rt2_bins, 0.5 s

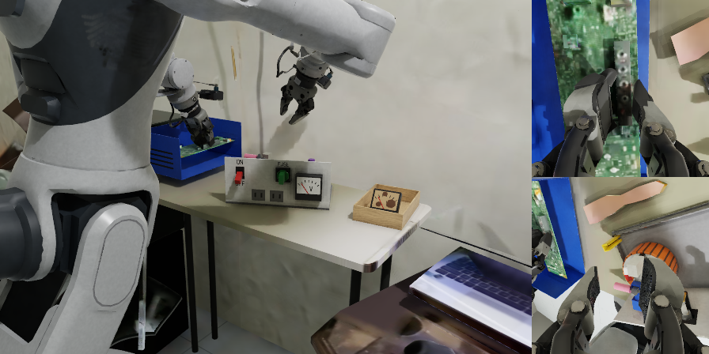R 501 -53 195, 12 48 -87, 5 -88 -48, 38. L 440 194 102, 52 1 -85, 2 -100 0, 13. Camera -517 -756 445, 75 58 -32, 61 -79 0

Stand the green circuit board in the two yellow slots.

0 124 142 132 133 138 125 173 127 110 169 131 128 129 255
